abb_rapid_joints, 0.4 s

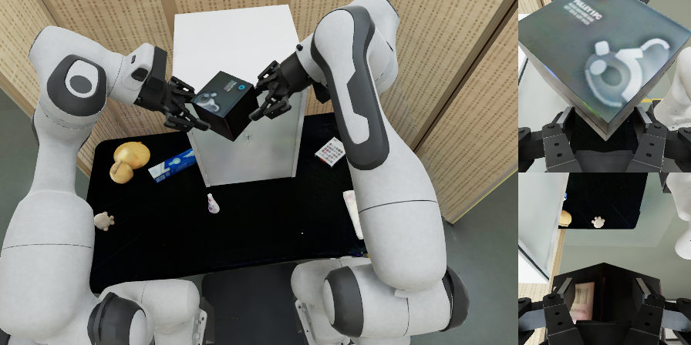R joints -2 -31 0 -110 49 80 51, 355 -69 660, 1 75 -66, -100 -1 -2, 56. L joints -2 -32 2 -112 -49 84 36, 349 52 648, -1 -76 -65, -100 1 1, 56. Camera -158 -39 1191, 52 -4 -85, -11 -99 -2
T_ROB_R: MoveAbsJ [-2.4,-31.4,-0.4,-109.5,49.2,80.4,50.6], vmax, fine, tool0;
T_ROB_R: g_MoveTo 56.0;
T_ROB_L: MoveAbsJ [-2.5,-32.4,1.9,-112.4,-48.6,83.5,36.5], vmax, fine, tool0;
T_ROB_L: g_MoveTo 56.1;

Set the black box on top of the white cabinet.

T_ROB_R: MoveAbsJ [-1.3,-18.7,-3.0,-94.8,52.6,76.2,53.4], vmax, fine, tool0;
T_ROB_R: g_MoveTo 56.1;
T_ROB_L: MoveAbsJ [-4.6,-17.6,0.8,-93.7,-52.0,82.0,31.9], vmax, fine, tool0;
T_ROB_L: g_MoveTo 56.0;
